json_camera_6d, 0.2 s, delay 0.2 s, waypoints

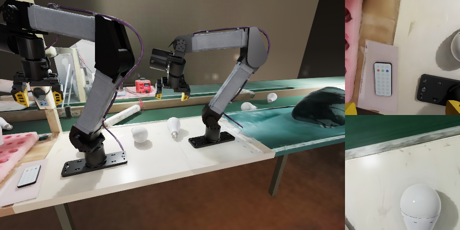R -5 -79 743, -14 62 77, 99 5 14, 92. L -414 -40 523, -18 87 45, 86 -8 51, 64. Camera 366, 0 -93 -37
{"right": {"position": [-0.005, -0.079, 0.743], "rotation": [-0.051, -0.780, 0.624, 0.989, 0.045, 0.138], "gripper": 0.092}, "left": {"position": [-0.414, -0.040, 0.523], "rotation": [-0.485, -0.478, 0.732, 0.855, -0.083, 0.512], "gripper": 0.064}}

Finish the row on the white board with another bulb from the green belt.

{"right": {"position": [0.008, -0.079, 0.748], "rotation": [-0.100, -0.790, 0.605, 0.994, -0.051, 0.098], "gripper": 0.093}, "left": {"position": [-0.414, -0.040, 0.523], "rotation": [-0.486, -0.471, 0.736, 0.856, -0.087, 0.510], "gripper": 0.064}}
